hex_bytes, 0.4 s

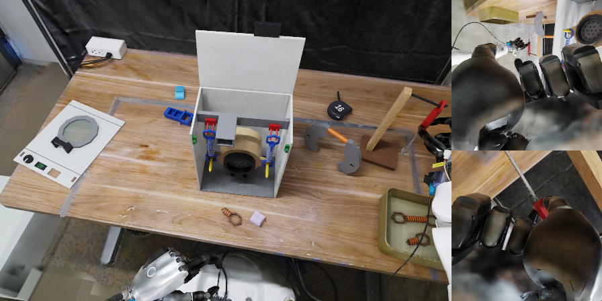R 552 702 539, -32 27 91, -94 2 -34, 16, tips 7 -145 240, 6 -168 240, 13 -140 144, 30 -147 140, 45 -146 123. L -21 715 144, 88 46 13, 14 -50 86, 35, tips -42 136 239, -41 180 239, -17 145 148, 0 152 138, 18 158 127. Camera 887, 0 84 54, 100 0 0

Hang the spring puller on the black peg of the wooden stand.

8447FF815800800800FFF80080080080080080080080080080080080080080080080080080080080080098A800800800800800800800800800800800800800800800
